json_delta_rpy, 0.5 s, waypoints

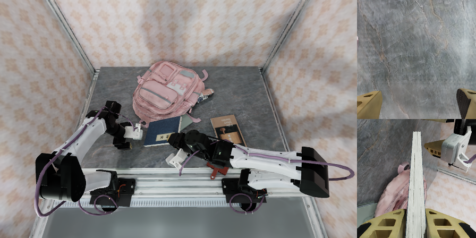R 168 35 172, 47 73 -50, 10 52 85, 14. L 210 233 71, 5 -28 -96, -100 -1 -5, 70. Camera -114 0 849, 49 0 -87, -1 -100 0

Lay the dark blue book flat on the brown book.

{"right": {"position": {"x": -0.1, "y": -60.8, "z": -19.7}, "rotation": {"roll": -4.6, "pitch": 1.5, "yaw": -14.2}, "grip": 0.00}, "left": {"position": {"x": 21.0, "y": -53.4, "z": 24.9}, "rotation": {"roll": 5.5, "pitch": -6.5, "yaw": -9.0}, "grip": 0.45}}
